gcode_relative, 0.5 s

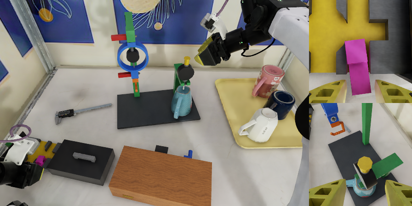R 459 -119 275, 27 77 -58, 94 -33 0, 41. L 175 389 27, 47 -11 -88, -18 -98 3, 30. Camera -81 -9 606, 70 4 -71, 5 -100 -1

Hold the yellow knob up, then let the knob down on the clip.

T1 G91 G1 X0.0 Y0.0 Z0.0 A0.0 B0.0 C0.0 S42.2
T2 G91 G1 X-0.3 Y-0.4 Z-0.3 A0.0 B0.0 C0.0 S28.7
